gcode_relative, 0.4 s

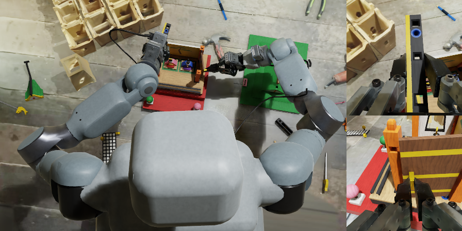R 425 -126 147, -5 87 -48, 100 6 0, 6. L 497 40 296, 69 -20 -70, -35 -94 -7, 21. Camera 13 18 1544, 17 -1 -99, -3 -100 0

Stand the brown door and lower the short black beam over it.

T1 G91 G1 X0.0 Y0.0 Z0.0 A0.0 B0.0 C0.0 S0.0
T2 G91 G1 X8.5 Y-27.4 Z3.2 A6.4 B-2.3 C1.8 S0.0
